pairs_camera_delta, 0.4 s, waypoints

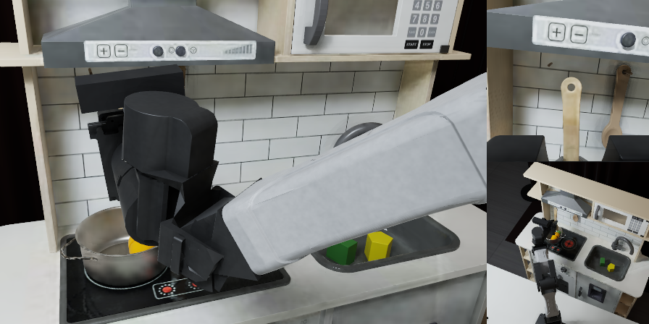R -135 -3 538, -35 -46 82, 94 -19 30, 13. Camera 417, 5 -92 -39

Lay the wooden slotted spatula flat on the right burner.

position x=+94 y=+32 z=-20 rotation rx=-27.3 ry=+3.6 rz=-3.0 grip=-13
